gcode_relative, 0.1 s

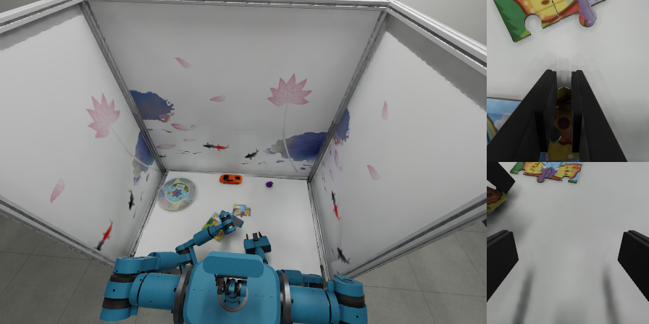R 374 -73 59, 76 19 -63, 25 -97 1, 72. L 473 53 26, 33 -14 -93, -40 -92 0, 10. Camera -83 -29 1294, 65 4 -76, 8 -100 1

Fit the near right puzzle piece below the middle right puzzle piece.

T2 G91 G1 X2.3 Y-2.2 Z0.7 A0.0 B0.0 C0.2 S5.3
